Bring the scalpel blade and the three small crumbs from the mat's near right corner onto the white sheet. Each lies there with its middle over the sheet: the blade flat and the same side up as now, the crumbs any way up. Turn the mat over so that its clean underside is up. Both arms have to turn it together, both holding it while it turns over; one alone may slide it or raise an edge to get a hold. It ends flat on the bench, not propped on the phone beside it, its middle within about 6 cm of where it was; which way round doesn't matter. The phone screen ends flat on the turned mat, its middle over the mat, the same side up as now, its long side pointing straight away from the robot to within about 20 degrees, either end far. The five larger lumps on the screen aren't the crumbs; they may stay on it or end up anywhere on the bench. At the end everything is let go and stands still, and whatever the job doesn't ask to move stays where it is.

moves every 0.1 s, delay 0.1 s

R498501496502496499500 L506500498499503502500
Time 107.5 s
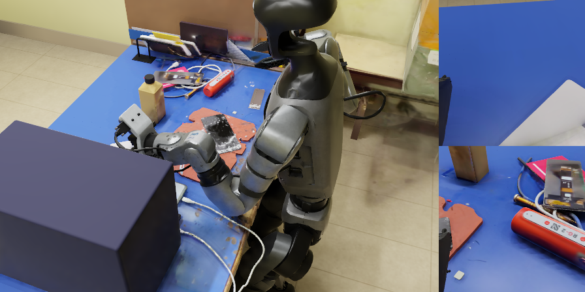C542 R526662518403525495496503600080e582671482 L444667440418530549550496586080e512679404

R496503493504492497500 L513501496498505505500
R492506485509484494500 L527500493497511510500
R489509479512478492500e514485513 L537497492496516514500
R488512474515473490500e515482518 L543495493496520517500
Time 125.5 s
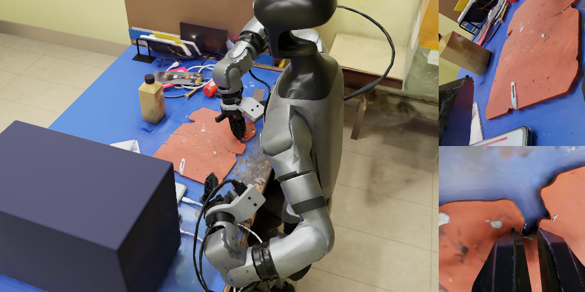C542 R517693470521597484434502425006e534635514 L504675413500513599559580489056e542662367

R499495499499501501504
R499492499
R499486499
R499482499
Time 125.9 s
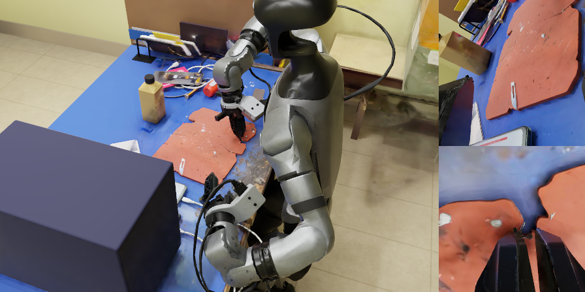C542 R517691469520597483433500425006e534633514 L504675413500513599559580489056e542662367

R499483500
R500487500
R499493500
R499496500e498494499
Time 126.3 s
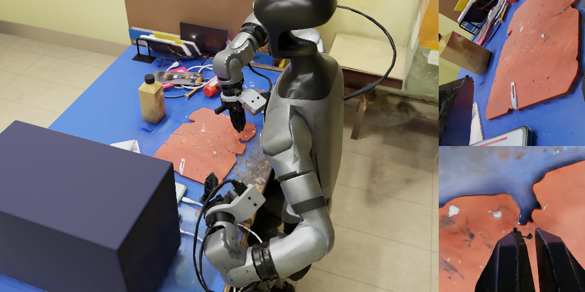C542 R517687469520596483433500426006e535631514 L504675413500513599559580489056e542662367

R499498500
hold
hold
hold
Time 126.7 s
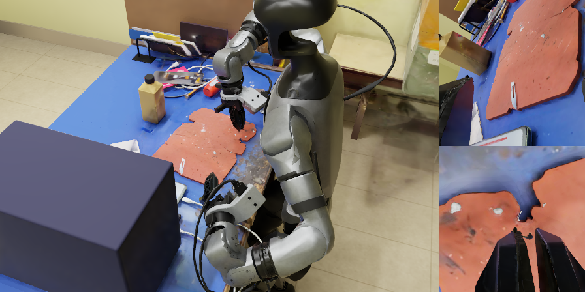C542 R517686469520597483433501425006e534629514 L504675413500513599559580489056e542662367

hold
R496498499500502500500
R493495498499505501500
R481495494496515503500
R469494491493523505500
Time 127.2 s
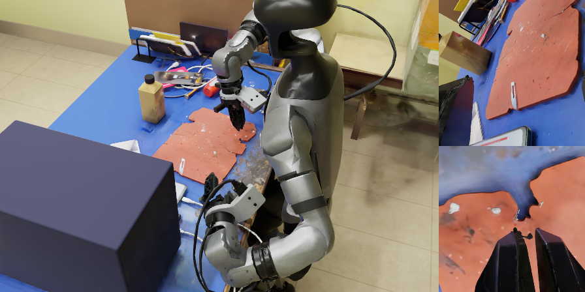C542 R515685469518596480429499429006e534630514 L504675413500513599559580489056e542662367

R457496489491531506500
R452499487489535507500
R449500487489538507500
R448500489489539508500
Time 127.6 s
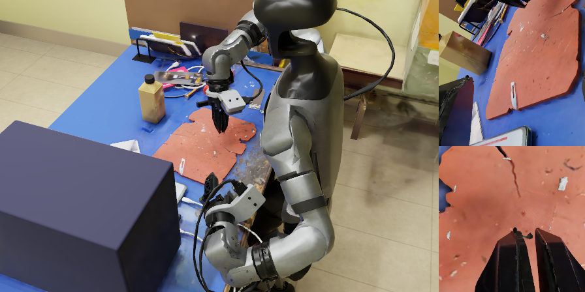C542 R500685464500594465408487463006e531632512 L504675413500513599559580489056e542662367

R447499490489539508500
R447498491489539508500
R446497491489539508500
R447497492489540508500e483533478
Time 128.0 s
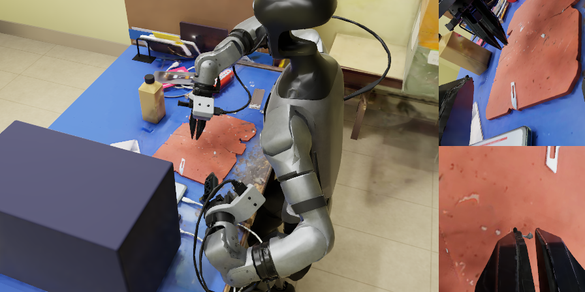C542 R483686459475587458403477509006e526640508 L504675413500513599559580489056e542662367

R446497493489540508500e483536472
R445496495490540508500
R443494500491541509500
R447497500490541508500
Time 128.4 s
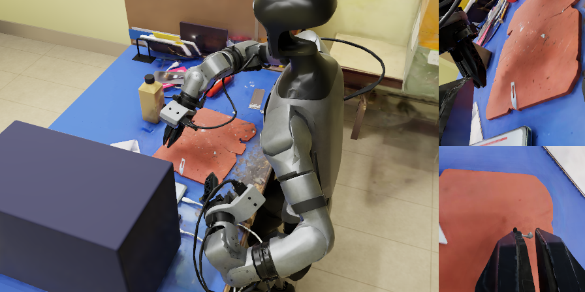C542 R465686453450579464420474553006e520651496 L504675413500513599559580489056e542662367

R451500501491538507500
R455502504493534506500
R466507506496524505500
R476512505498515503500
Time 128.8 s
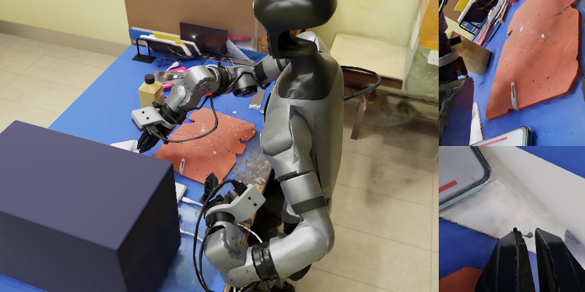C542 R451688450435572478448478582006e517657483 L504675413500513599559580489056e542662367

R485510504500507503500
R491508501501502502500
R494501498501500503500
R497500497
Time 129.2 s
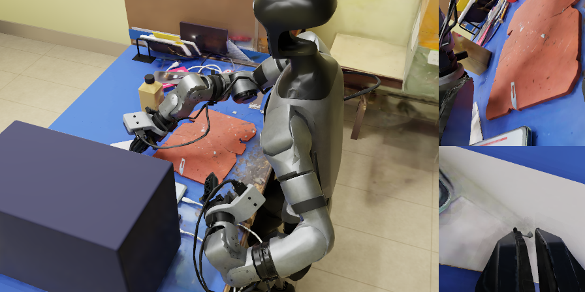C542 R447692453433572483455478586006e516658479 L504675413500513599559580489056e542662367

R499497495501498502514
R499497496501499502511
R499497496501499502506
R499497497
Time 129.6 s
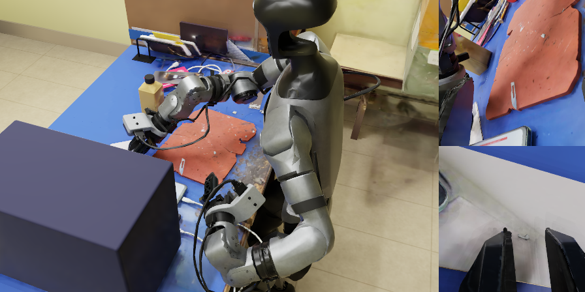C542 R447692452432572483455478586017e516658479 L504675413500513599559580489056e542662367

R499496496
R499496496
R499496496
R499496496
R499497497
R499497496
R499497496
R499497496
R499496496
R499497497
R499497497
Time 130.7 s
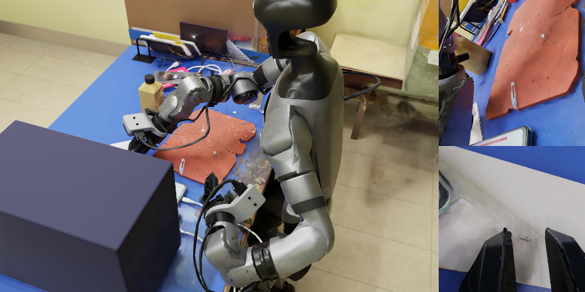C542 R447692452432571483454477586017e516658479 L504675413500513599559580489056e542662367

R499497498
R499498498
R499498498
R499498498
R499498498
R499498498
R500498498
R500498498
R500498499
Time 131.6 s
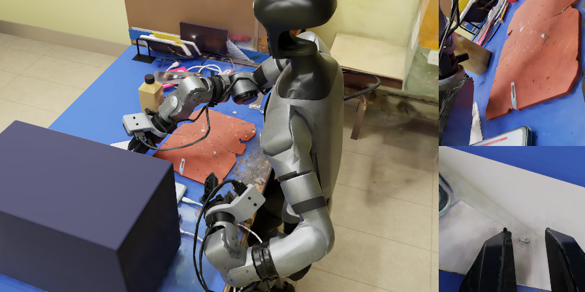C542 R447691452431571483454477586017e516658479 L504675413500513599559580489056e542662367

hold
hold
R502496500501498500500
R504493500501497499500
R515490503504489498500
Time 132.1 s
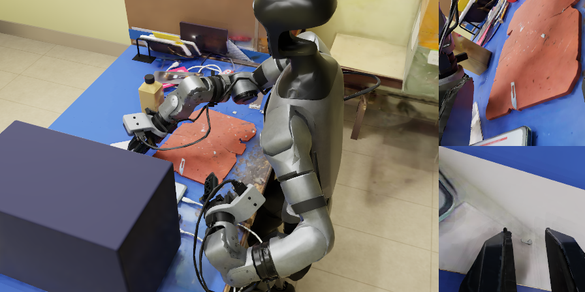C542 R447691451432571482453476585017e517658481 L504675413500513599559580489056e542662367

R525489506506483497500
R538490508510474496500
R548495503511468493500
R553497505512465492500
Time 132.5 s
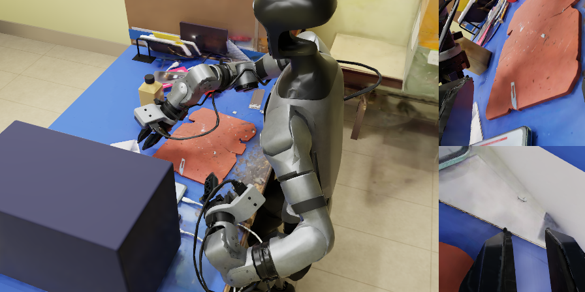C542 R458687457440576475432469567017e519654492 L504675413500513599559580489056e542662367

R554497503511464492500
R554497504510463493500
R554497505511464493500
R553497506511464493500
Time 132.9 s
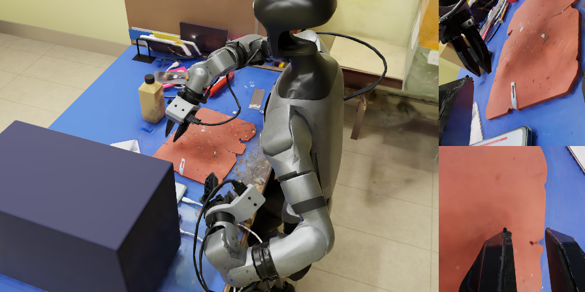C542 R477686461461586466409470527017e525644506 L504675413500513599559580489056e542662367

R551496509512464494500
R550497512512465494500
R550496512512465494500
R550496512512465494500
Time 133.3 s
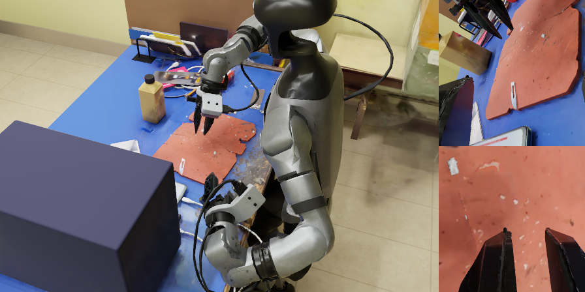C542 R495685466483593467404477482017e533634513 L504675413500513599559580489056e542662367

R549496514512465494500e522488509
R549497515512465494500e521491507
R548497516513465495500
R544498515512468496500
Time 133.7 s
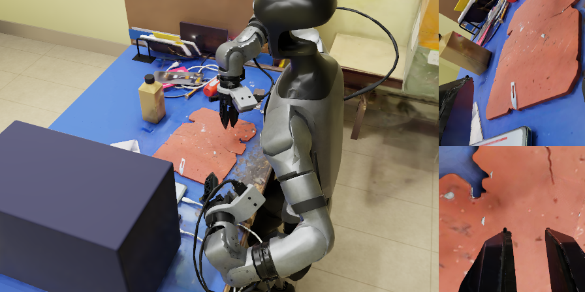C542 R513684471502598478420489441017e540629516 L504675413500513599559580489056e542662367

R542501514511471495500
R529508511508480496500
R519514508505487497500
R509516505503494498500
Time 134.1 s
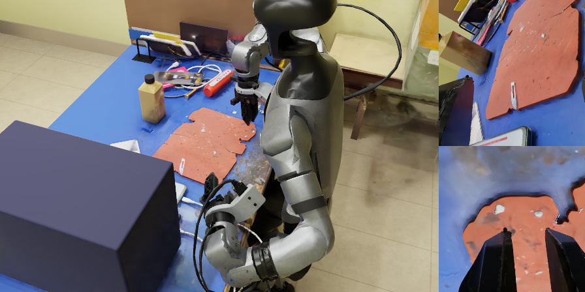C542 R524685474511599491440499420017e544627517 L504675413500513599559580489056e542662367

R504514503
R501509502
R500506502
R500504502
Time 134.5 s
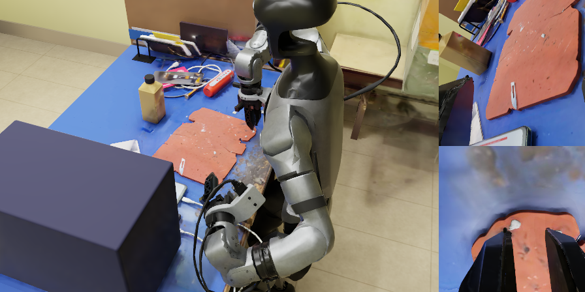C542 R526689475512599493444501417017e543629517 L504675413500513599559580489056e542662367

R500504501
R500503502500503500500
R500503502
R500502502
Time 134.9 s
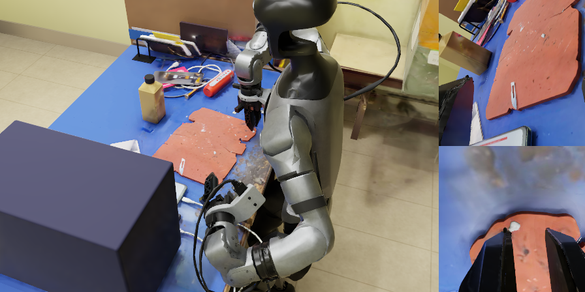C542 R525689475511599493443500418017e543630517 L504675413500513599559580489056e542662367

R500502502
R500501502
R500501502
R500501502
R500501502
R500501502
R500501501
hold
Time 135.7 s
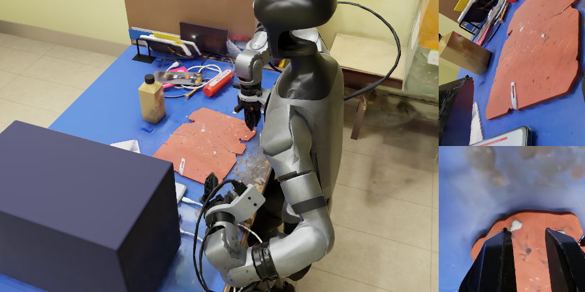C542 R525690475511599493442501418017e543630517 L504675413500513599559580489056e542662367

hold
R501504501
R501507503
R500509504
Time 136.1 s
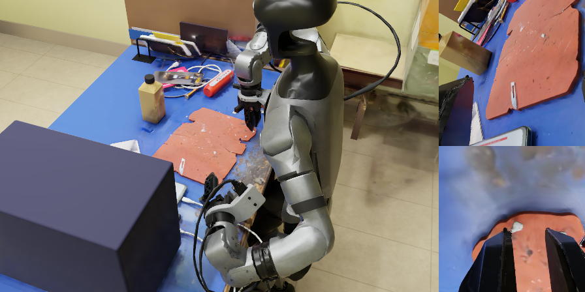C542 R526691475512599492441501419017e544630517 L504675413500513599559580489056e542662367

R499508504
R500507502
R500506501
R500506500
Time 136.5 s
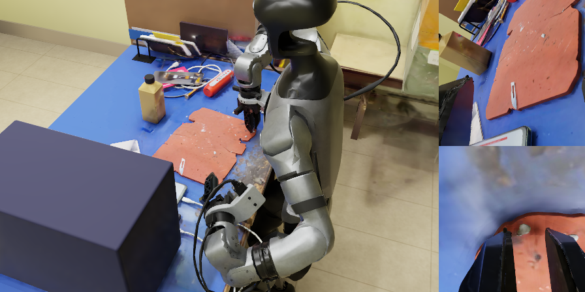C542 R526693476512599492441501419017e544631517 L504675413500513599559580489056e542662367

R500506500
R501505499
R500504500
R501503500
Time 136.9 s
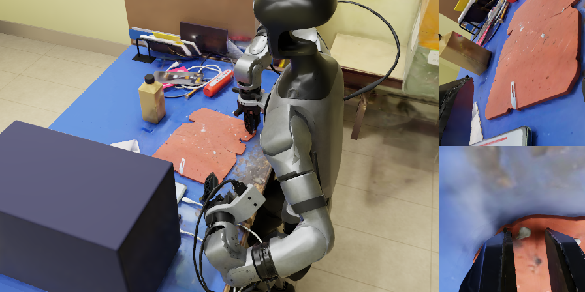C542 R525694476511599493442501419016e544632517 L504675413500513599559580489056e542662367

R501503499
R501502499499500499494
R501501499499500499494
R502501500500500499492
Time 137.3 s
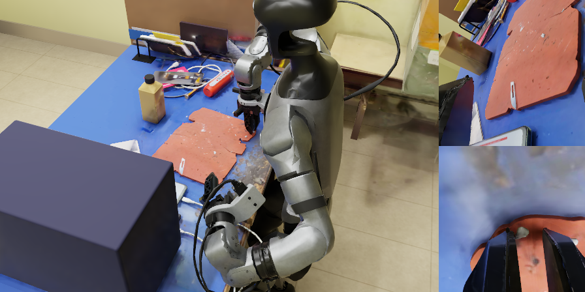C542 R525694476511599492442499418012e544632517 L504675413500513599559580489056e542662367

R502501501501501499493
R502500501501501499495
R502500501501500498495
R503499501501500498495
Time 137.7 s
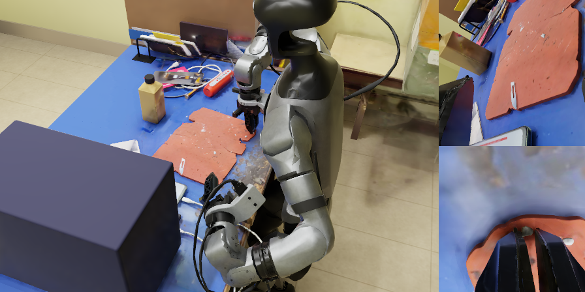C542 R525694476510599492442499419006e544631517 L504675413500513599559580489056e542662367

R503498501500500498495
R502495501500500499504
R501492500
R500486499
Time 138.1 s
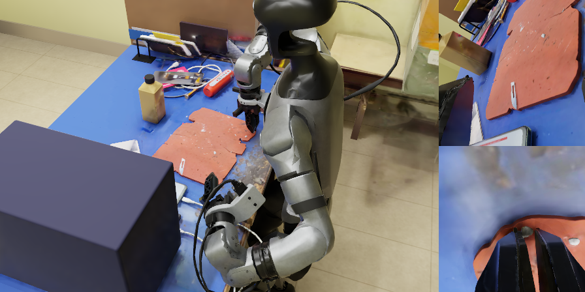C542 R525693476511599492441500419006e544630517 L504675413500513599559580489056e542662367

R500482499
R501483499
R501487499
R501492499
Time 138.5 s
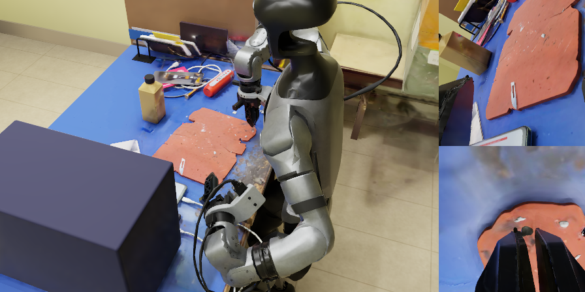C542 R525687476511599492441500419006e545628517 L504675413500513599559580489056e542662367

R501496499
hold
hold
hold
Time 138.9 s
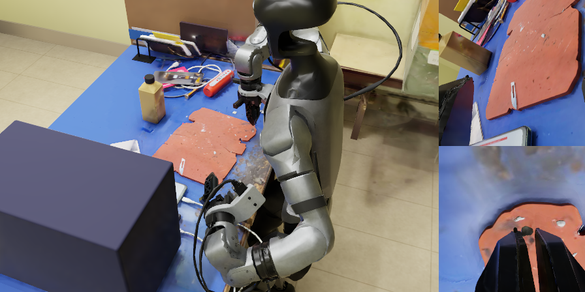C542 R525686476512599492442500419006e545627517 L504675413500513599559580489056e542662367

hold
R496497499500502500500
R493495498499505501500
R481495494495513502500
R470495491492520504500
R457497488489528505500
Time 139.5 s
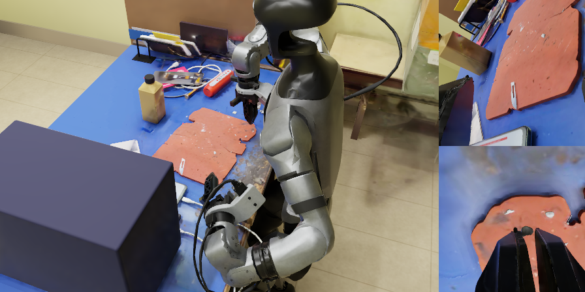C542 R521685474509599486432496427006e544627517 L504675413500513599559580489056e542662367

R450498486488533506500
R446500486487535506500
R445500487487536507500
R445500488487537507500
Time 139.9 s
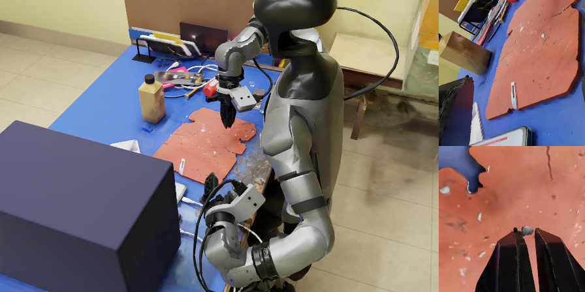C542 R504685469494595471410482459006e537632515 L504675413500513599559580489056e542662367

R444499488487537507500
R443499489487537507500e478528485
R443498490488538507500e477531481
R442497492488538507504
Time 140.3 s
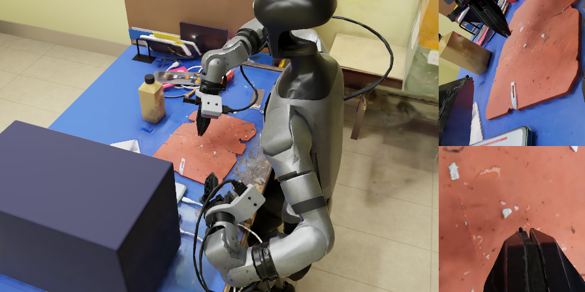C542 R486687462474589462404474503000e530640510 L504675413500513599559580489056e542662367

R441495494488538508500
R442496495488538507500
R500500500500500500500
R500500500500500500500
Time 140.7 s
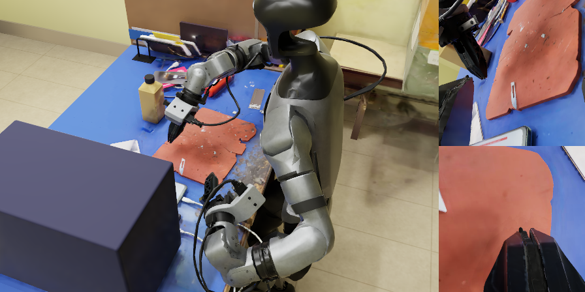C542 R471686458457582463412471538000e523649502 L504675413500513599559580489056e542662367

R501499498
R492497485496502502500
R494496504500503502500
R495496501
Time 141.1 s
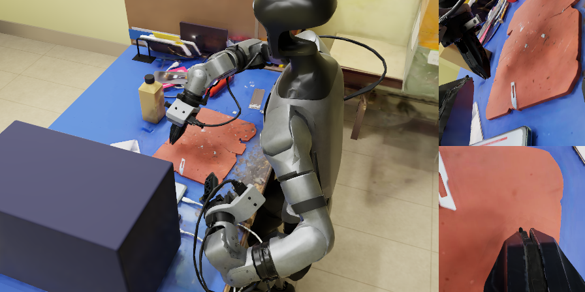C542 R473687457459583463411472536000e523649503 L504675413500513599559580489056e542662367

R495496501
R496496500
R496496499
R496496499
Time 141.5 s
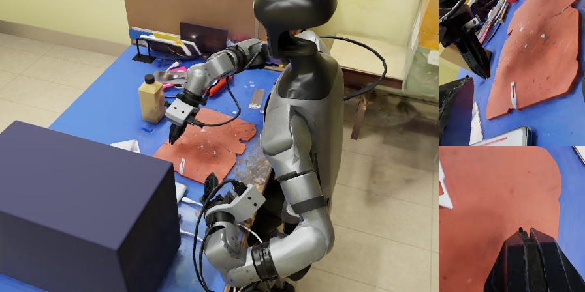C542 R473687458459583463411472536003e523647503 L504675413500513599559580489056e542662367

R501495501502498500517
R506495502505495497517
R518494504511488491511
R527495506515482486500
R534497509519479482500
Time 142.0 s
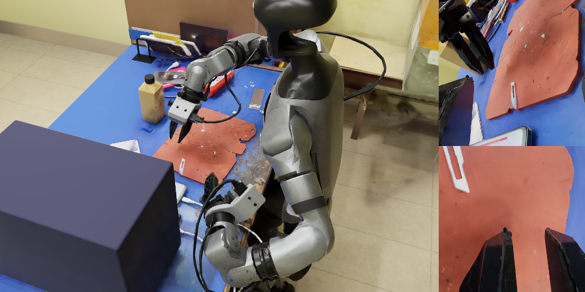C542 R477685459471590468405478523017e521642503 L504675413500513599559580489056e542662367

R538499509519478480500
R532504508516482484500
R525508507513486487500
R513510504508492493500
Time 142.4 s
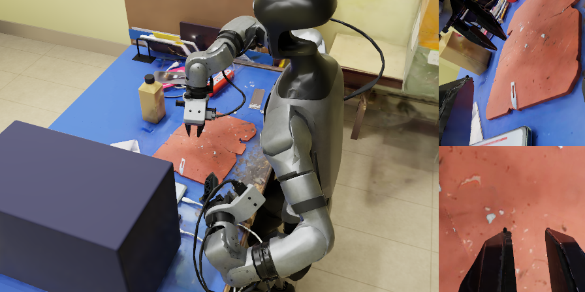C542 R490686462497599483400497498017e518633502 L504675413500513599559580489056e542662367

R503508502504496499500
R497506501
R496504500
R494501500
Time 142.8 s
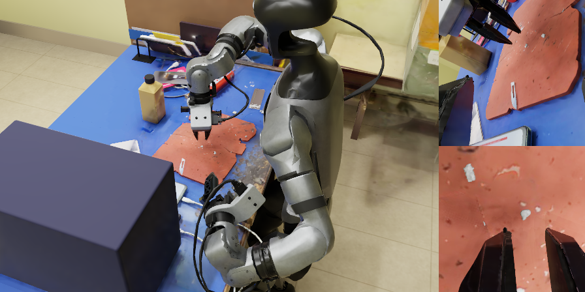C542 R492689463501599486400501495017e517633501 L504675413500513599559580489056e542662367

R494500499
R495500499
R495500499
R495499500
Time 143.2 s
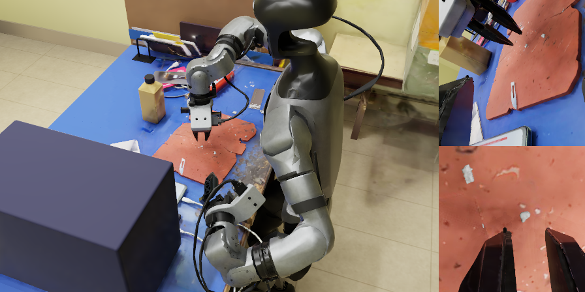C542 R492689463501599486400501494017e517633501 L504675413500513599559580489056e542662367

R495499500
R495499500
R495499500
R495499500
R495499500
R495499500
R495499500
R496499500
R497499499
hold
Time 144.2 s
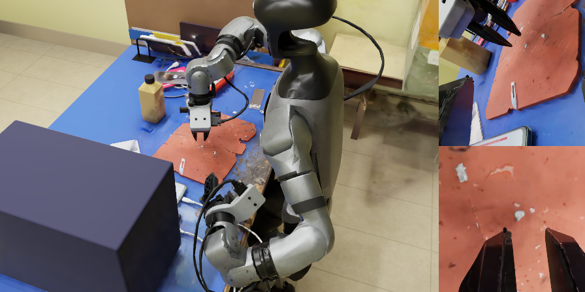C542 R491689463500599487400499494017e517634501 L504675413500513599559580489056e542662367

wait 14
R501503499
R502507497
R503510497
R504513499
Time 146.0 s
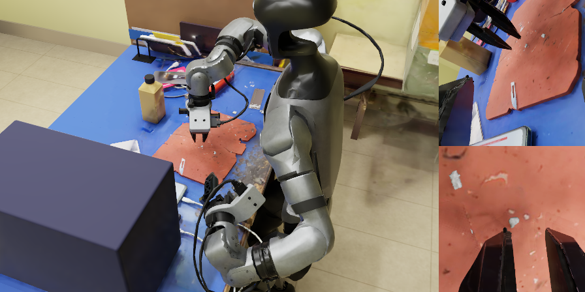C542 R490690461498599486400497494017e517634501 L504675413500513599559580489056e542662367

R503511501
R503509502
R502508502
R503508502
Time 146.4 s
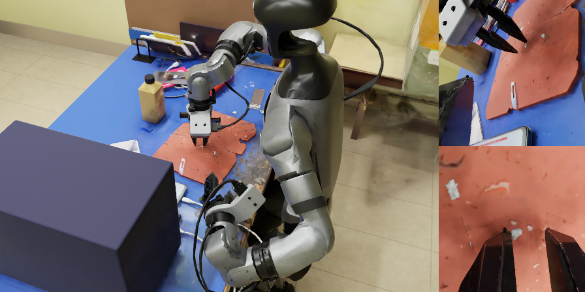C542 R490693461498599486400497494017e517636500 L504675413500513599559580489056e542662367

R503507501
R503506501
R503505501
R503503502
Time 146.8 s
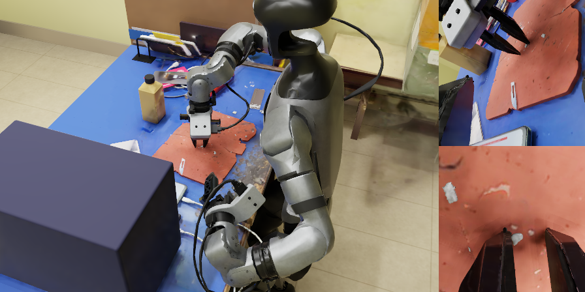C542 R490694461498599486400497494017e517637500 L504675413500513599559580489056e542662367

R503502501500500498494
R503502501500500498494
R503501502501500498492
R503501501501500499493
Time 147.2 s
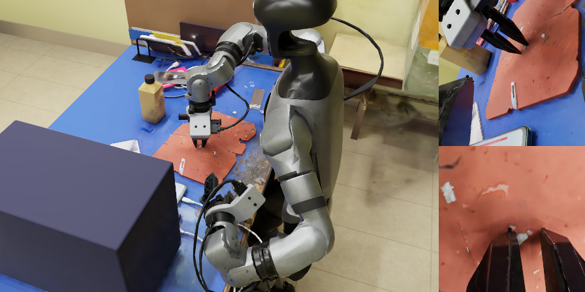C542 R490694461498599486400497494008e517637500 L504675413500513599559580489056e542662367

R503501501501500499495
R503500501500500499495
R503500501
R503498501
